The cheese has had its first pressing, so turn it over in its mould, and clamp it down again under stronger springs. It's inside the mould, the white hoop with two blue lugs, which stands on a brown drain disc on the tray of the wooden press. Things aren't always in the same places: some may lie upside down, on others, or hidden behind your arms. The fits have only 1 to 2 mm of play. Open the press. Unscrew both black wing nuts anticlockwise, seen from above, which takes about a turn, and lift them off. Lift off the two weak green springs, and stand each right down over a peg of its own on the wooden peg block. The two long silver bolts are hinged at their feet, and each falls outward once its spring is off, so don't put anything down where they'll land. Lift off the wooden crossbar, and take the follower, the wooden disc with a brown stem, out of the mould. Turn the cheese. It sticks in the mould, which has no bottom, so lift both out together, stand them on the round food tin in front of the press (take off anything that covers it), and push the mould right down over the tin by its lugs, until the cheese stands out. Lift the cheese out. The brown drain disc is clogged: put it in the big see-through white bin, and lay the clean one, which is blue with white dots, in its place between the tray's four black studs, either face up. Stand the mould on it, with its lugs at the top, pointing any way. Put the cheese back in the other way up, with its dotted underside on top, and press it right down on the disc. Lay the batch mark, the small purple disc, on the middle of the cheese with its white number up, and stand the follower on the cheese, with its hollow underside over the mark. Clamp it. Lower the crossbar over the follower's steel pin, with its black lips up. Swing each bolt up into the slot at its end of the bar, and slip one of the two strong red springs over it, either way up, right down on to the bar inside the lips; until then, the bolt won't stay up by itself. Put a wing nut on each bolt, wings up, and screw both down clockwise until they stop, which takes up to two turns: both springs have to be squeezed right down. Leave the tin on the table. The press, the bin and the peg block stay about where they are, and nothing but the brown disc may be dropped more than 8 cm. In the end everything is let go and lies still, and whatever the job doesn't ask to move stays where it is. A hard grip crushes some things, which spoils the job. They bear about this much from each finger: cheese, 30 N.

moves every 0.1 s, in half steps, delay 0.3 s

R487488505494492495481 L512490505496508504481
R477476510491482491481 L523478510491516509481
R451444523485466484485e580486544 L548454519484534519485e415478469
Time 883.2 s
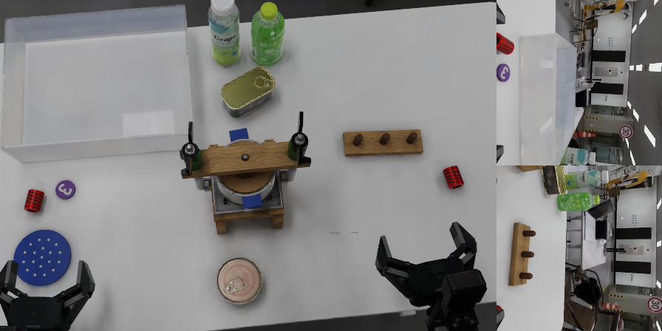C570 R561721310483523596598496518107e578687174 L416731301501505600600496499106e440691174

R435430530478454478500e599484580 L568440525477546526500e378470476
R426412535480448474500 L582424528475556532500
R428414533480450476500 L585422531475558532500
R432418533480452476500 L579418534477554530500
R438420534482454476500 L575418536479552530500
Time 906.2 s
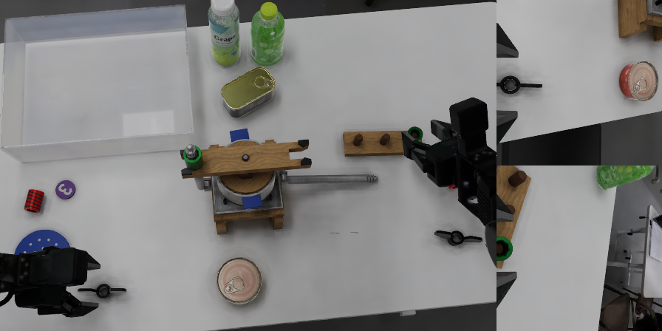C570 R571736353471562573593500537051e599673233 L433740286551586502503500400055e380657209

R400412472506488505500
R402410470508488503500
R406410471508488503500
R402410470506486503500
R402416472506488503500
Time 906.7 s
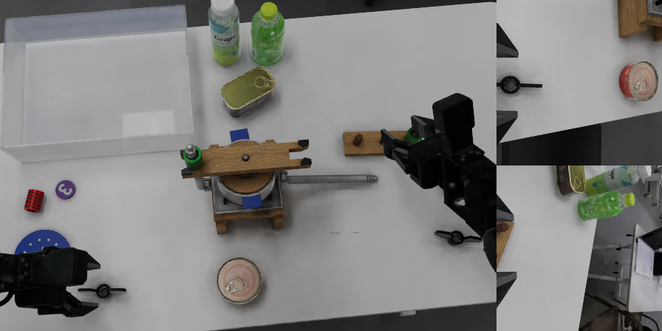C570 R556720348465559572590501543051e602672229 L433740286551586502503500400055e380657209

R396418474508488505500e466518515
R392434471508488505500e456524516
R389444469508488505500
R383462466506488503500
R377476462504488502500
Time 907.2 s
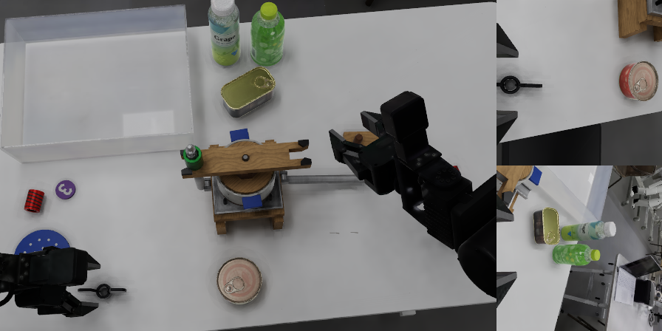C570 R531700340456555571585501553051e599674231 L433740286551586502503500400055e380657209

R371490459504486504500
R369498461506486505500
R375502461506488503500
R381504462504488502500
R414504473502492502500
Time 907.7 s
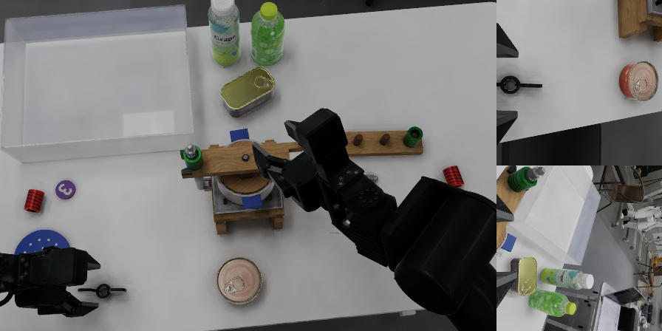C570 R501693332447550568579501561051e586679236 L433740286551586502503500400055e380657209

R445504483502494502500
R479504494
R492504497
hold
hold
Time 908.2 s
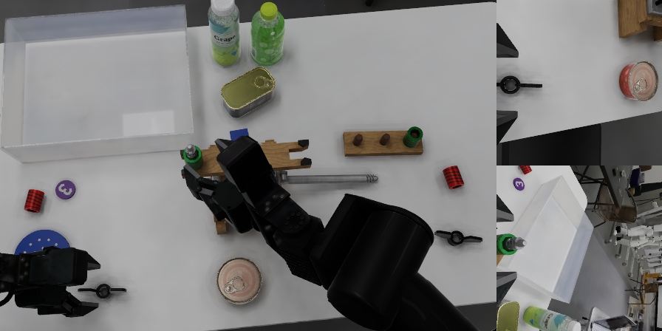C570 R480693325441547566574500567051e575682238 L433740286551586502503500400055e380657209

hold
R493512507
R488522515
R484534517
R482536518
R482538518
R482534518
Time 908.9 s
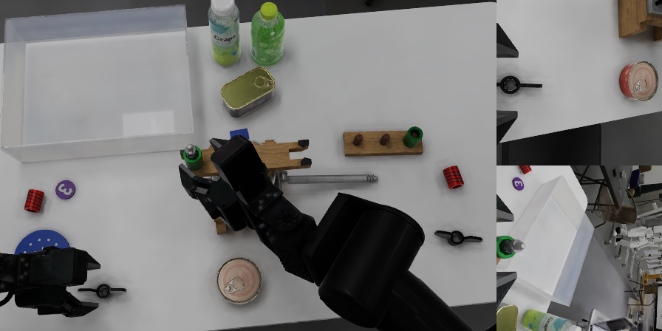C570 R478696327440546566574500567051e573682238 L433740286551586502503500400055e380657209

R489526513e496492516
R491518507e503490514
R501510506
R502504502
hold
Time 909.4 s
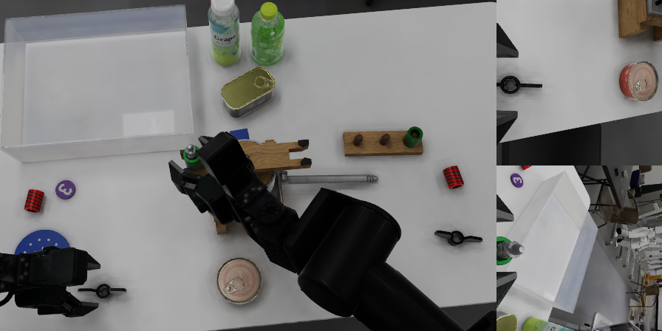C570 R473704331440546565574501567051e570682240 L433740286551586502503500400055e380657209

hold
R504502500
R504502500
hold
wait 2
R500500500500500500462
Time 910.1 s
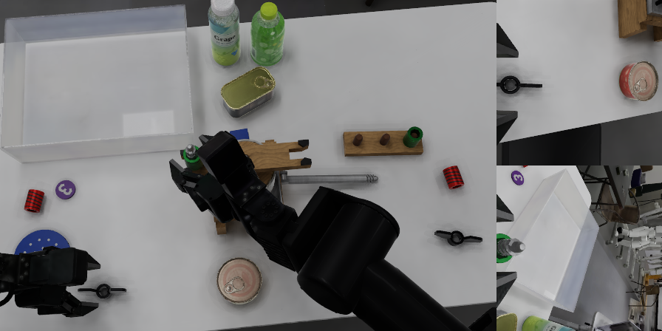C570 R473704331440547565574500567051e571681241 L433740286551586502503500400055e380657209

R500500500500500500462
R500500500500500500472
R500500500500500500486
R500500500500500500486
R500500500500500500486
R500486500
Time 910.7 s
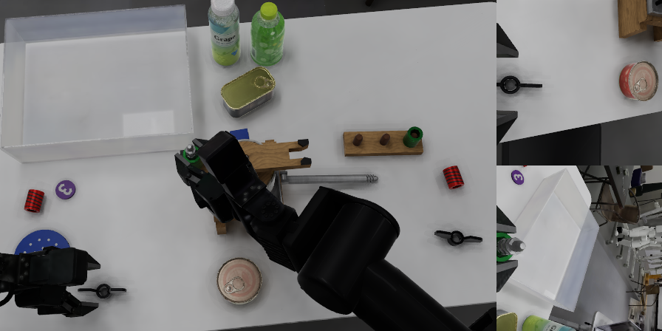C570 R474704331441547566574500567028e571681241 L433740286551586502503500400055e380657209

R500470500
R496444500
R496428502
R498422504
R498426504
R497438506e501478528
R497448506e503478526
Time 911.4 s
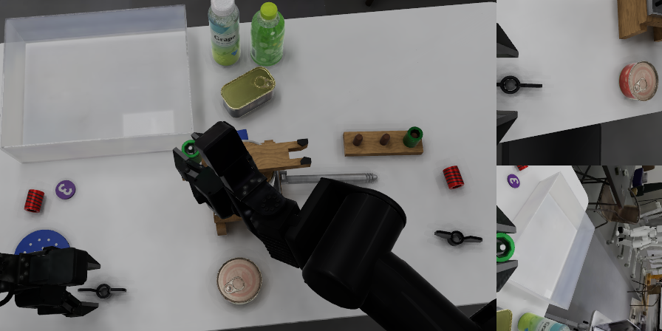C570 R474694331441548565574500567028e571679244 L433740286551586502503500400055e380657209

R533468507502506498490
R560480504502512500490
R602496508502520500490
R622508504500524500490
R636514508500526500490
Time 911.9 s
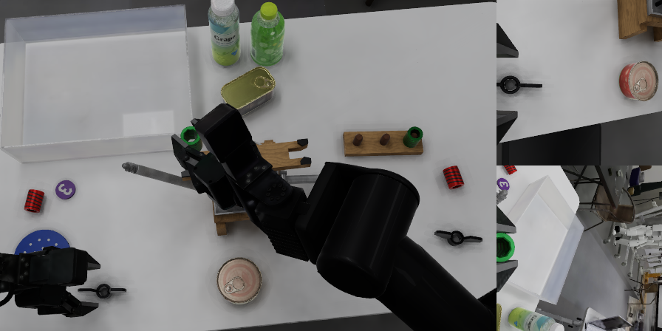C570 R477684331442547567576500565028e573677246 L433740286551586502503500400055e380657209

R634512505500526502490
R632516505500528502490
R628520505500526500490
R614538503500526500490
R604550504502526500490
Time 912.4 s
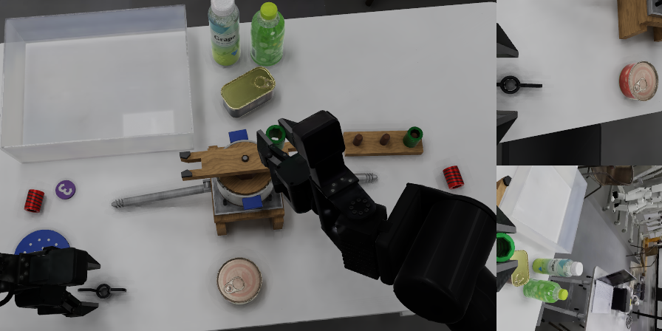C570 R511687333459547578589500546028e588679233 L433740286551586502503500400055e380657209

R587574499500526500490
R578590500498526500490
R562612498496526500490
R555622497498526500490
R539626494498522502490
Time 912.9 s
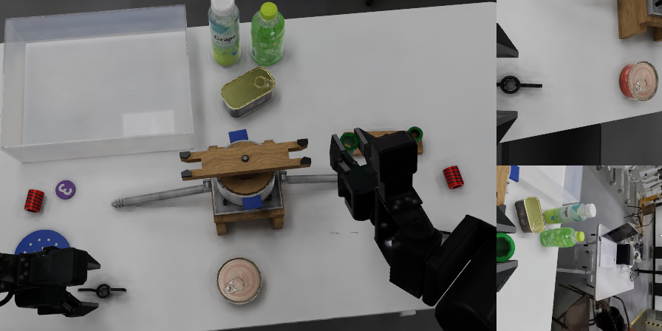C570 R535700334478546586597500525028e595682219 L433740286551586502503500400055e380657209

R535624493496522502490
R525590494496516502490e462522480
R517560496498510500490
R510522501
R506508501
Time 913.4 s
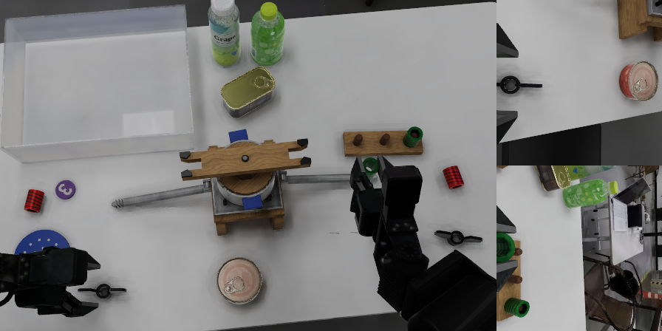C570 R546728333495547588600500506028e590686210 L433740286551586502503500400055e380657209

hold
hold
R498502518
R499504534
R496504556
R495506566504500500490
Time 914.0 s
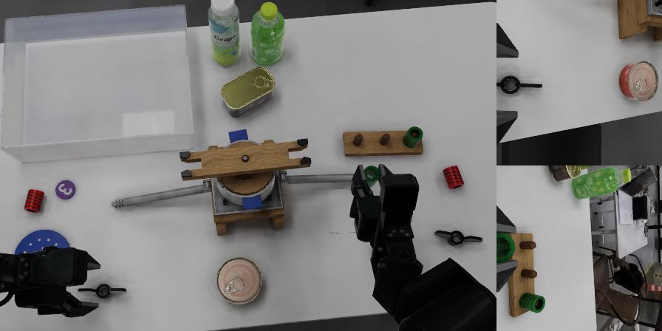C570 R547731334497547588600500503028e587688210 L433740286551586502503500400055e380657209

R495508572
R495510570
R496508560
R497508550504500500490
R497514528
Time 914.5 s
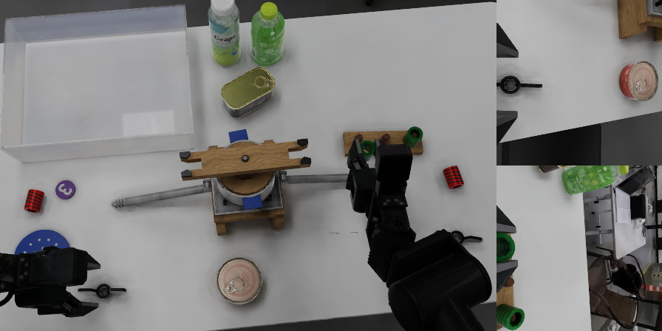C570 R547734347497546589600500503028e581688220 L433740286551586502503500400055e380657209

R499516510
R498516502
R498516502
R496516502
R498516502
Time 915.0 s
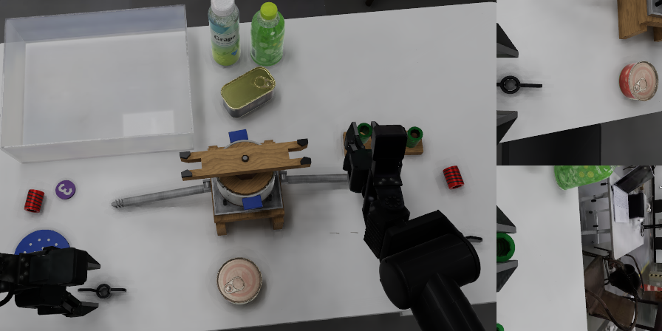C570 R547737355497544590600500503028e576687228 L433740286551586502503500400055e380657209

R498524502e499494514
R498532502e498494516
R500528500
R498518500
R498508502
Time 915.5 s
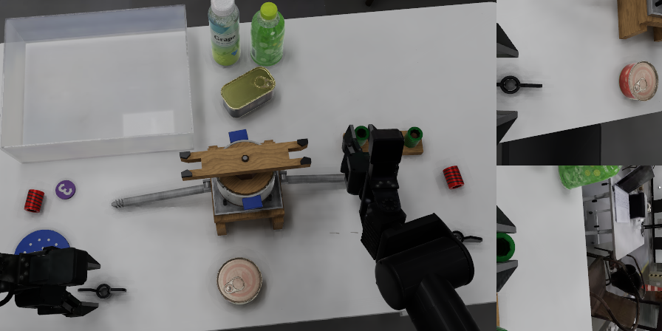C570 R547742356497544590600500503028e575687229 L433740286551586502503500400055e380657209

hold
hold
hold
hold
R498500500500500500524
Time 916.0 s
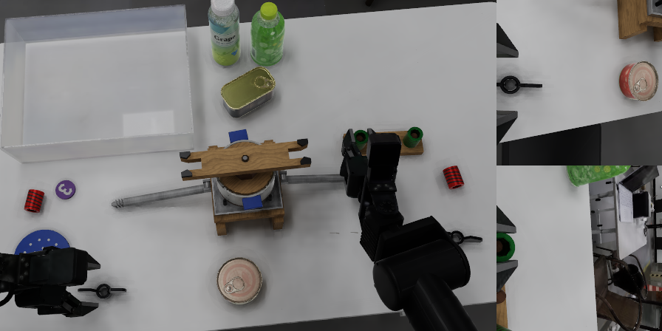C570 R547745356497545589600500503028e574686230 L433740286551586502503500400055e380657209

R498500500500500500524
R498500500500500500520
R500500500500500500506
hold
hold
hold
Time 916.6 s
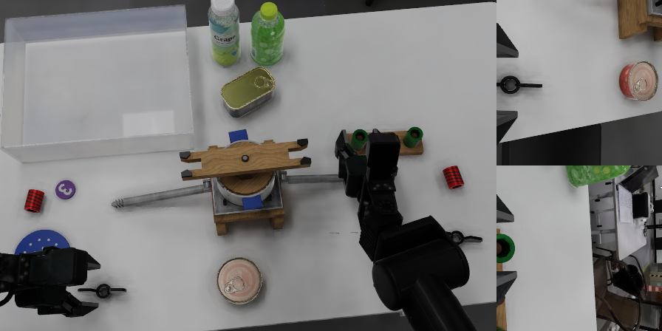C570 R546745356497544590600500503051e574686230 L433740286551586502503500400055e380657209

hold
R501486494
R501472488
R502462484
R504458482
R500454478498494500500
R499452472496488498500
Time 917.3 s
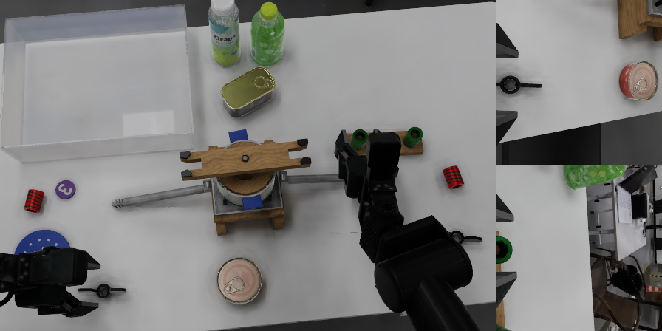C570 R546741354497545589600500503051e577686228 L433740286551586502503500400055e380657209

R491434453493466489500
R478420434488446483500
R473410425486436479500
R465410424484434478500
R458414440486434479500
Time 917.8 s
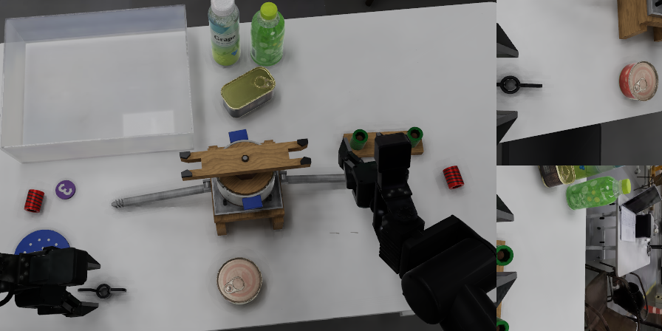C570 R544727343480552583596495526051e592680225 L433740286551586502503500400055e380657209

R449420451486434479500
R431434467484432478500
R419444484484430478500
R401458504484432478500
R390470517484432476500
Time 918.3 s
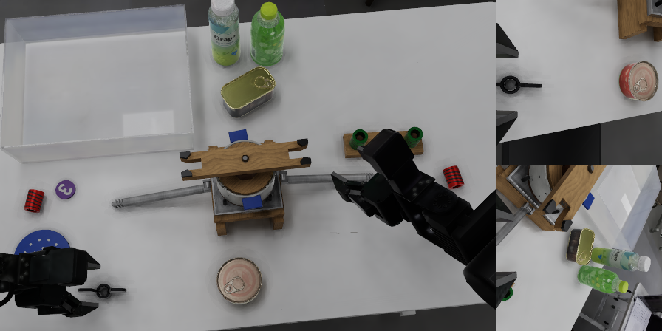C570 R531709327449570550562489578051e606662236 L433740286551586502503500400055e380657209

R383478525486432477500
R388484531486436479500
R421490526490456483500
R452494521493472487500
R483498512497488494500
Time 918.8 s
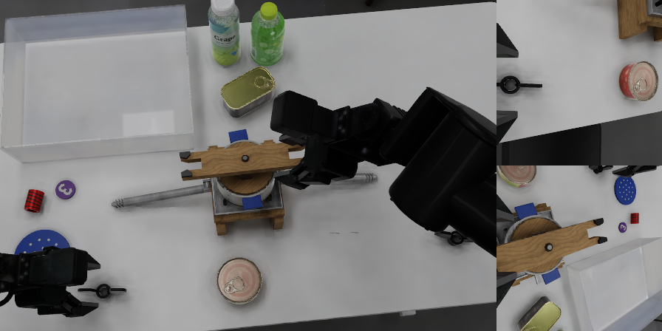C570 R503702329446584503502497600051e591649260 L433740286551586502503500400055e380657209

R493500505
hold
hold
hold
hold
